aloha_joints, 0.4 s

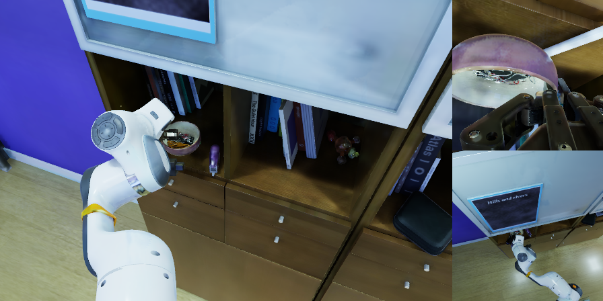R joints 20 38 11 -63 -28 140 25, 811 379 74, 67 13 -73, -26 96 -7, 8. Camera 238 -19 756, 63 23 -74, 33 -94 0
[0.351, 0.667, 0.184, -1.093, -0.483, 2.451, 0.436, 0.09]

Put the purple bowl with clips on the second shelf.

[0.341, 0.647, 0.194, -1.118, -0.463, 2.449, 0.412, 0.00]
